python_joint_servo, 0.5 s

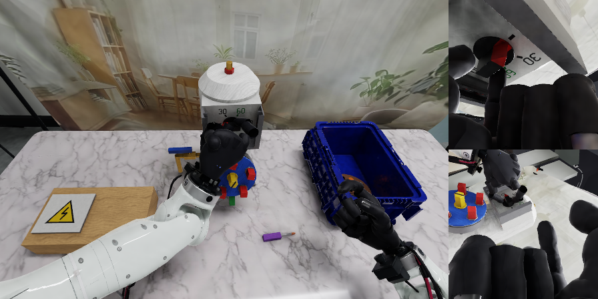R joints -103 -44 72 -84 76 -27 38, 395 -255 248, 11 51 85, -85 -40 35, 25, tips -15 -140 196, -4 -166 190, -30 -138 95, -13 -136 83, 2 -128 80. L joints 54 -72 -21 -68 95 52 32, 561 -34 268, 92 -26 -30, 24 -25 94, 26, tips -33 150 185, -22 174 181, -29 139 86, -18 136 76, 1 130 70. Camera 166 -11 624, 68 0 -73, 0 -100 0
right.servo_j([-1.790, -0.774, 1.265, -1.458, 1.321, -0.479, 0.663])
right.gripper.move(0.025)
right.move_thumb(-0.015, -0.140, 0.196)
right.move_index(-0.004, -0.166, 0.190)
right.move_middle(-0.030, -0.138, 0.095)
right.move_ring(-0.013, -0.136, 0.083)
right.move_little(0.002, -0.128, 0.080)
left.servo_j([0.944, -1.260, -0.366, -1.190, 1.662, 0.905, 0.564])
left.gripper.move(0.026)
left.move_thumb(-0.033, 0.150, 0.185)
left.move_index(-0.022, 0.174, 0.181)
left.move_middle(-0.029, 0.139, 0.086)
left.move_ring(-0.018, 0.136, 0.076)
left.move_little(0.001, 0.130, 0.070)

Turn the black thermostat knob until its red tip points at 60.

right.gripper.move(0.029)
right.move_index(-0.004, -0.166, 0.189)
left.servo_j([0.986, -1.254, -0.461, -1.226, 1.819, 0.814, 0.511])
left.gripper.move(0.007)
left.move_thumb(-0.027, 0.156, 0.182)
left.move_index(-0.018, 0.166, 0.177)
